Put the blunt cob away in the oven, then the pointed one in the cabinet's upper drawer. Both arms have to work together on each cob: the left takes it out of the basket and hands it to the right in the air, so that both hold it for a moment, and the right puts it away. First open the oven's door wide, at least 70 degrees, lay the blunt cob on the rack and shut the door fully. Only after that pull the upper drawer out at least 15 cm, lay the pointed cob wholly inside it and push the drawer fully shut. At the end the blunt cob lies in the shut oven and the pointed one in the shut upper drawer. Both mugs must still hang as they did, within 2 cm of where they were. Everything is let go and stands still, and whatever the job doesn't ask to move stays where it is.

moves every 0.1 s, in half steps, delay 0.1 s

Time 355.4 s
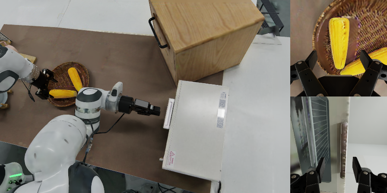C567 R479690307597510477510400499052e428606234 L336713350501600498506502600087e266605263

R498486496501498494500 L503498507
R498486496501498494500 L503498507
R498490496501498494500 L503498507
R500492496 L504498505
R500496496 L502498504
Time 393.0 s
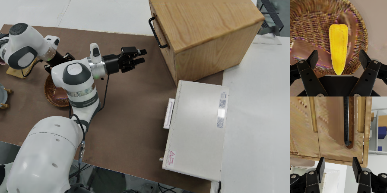C567 R467664361587531538531405507052e430603225 L352712377500600500588500547084e279620285

R487502513496488495500
R489502510498488496500
R491504511498490496500
R491504511498490496500
R491504511498490496500
R493504508497492498500
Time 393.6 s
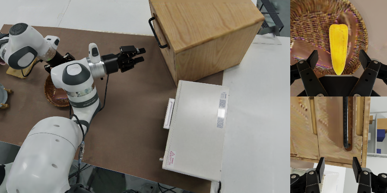C567 R466664362586531540530405508052e430602224 L352712377500600500588500547084e279620285

R498502503497494498500
hold
hold
hold
hold
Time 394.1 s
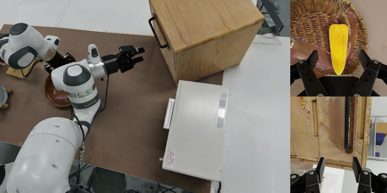C567 R466664362585530543529405510052e430602224 L352712377500600500588500547084e279620285

hold
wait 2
R503500514503492499500
R507500527507484500500
R514498546510472499495
R523498558514464499495
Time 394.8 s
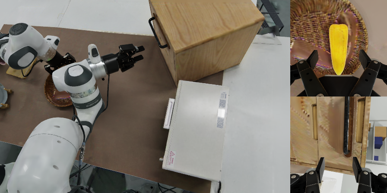C567 R465663365583529548527404511052e430602224 L352712377500600500588500547084e279620285

R529500567518460501492
R533502569517460503500
R542510570514472504500
R550516572510482503500
R548520576507492504500
